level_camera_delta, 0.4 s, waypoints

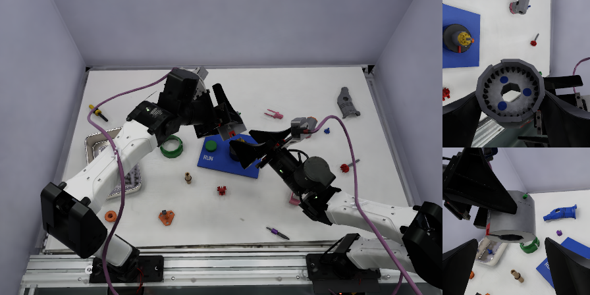R 67 703 431, -63 -20 75, 60 49 64, 86. L 22 698 471, 65 58 48, 68 -73 -5, 69. Camera 969, 0 87 50, 100 -1 0

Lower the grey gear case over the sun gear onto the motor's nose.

R506508488498500497501 L500497502501501498459
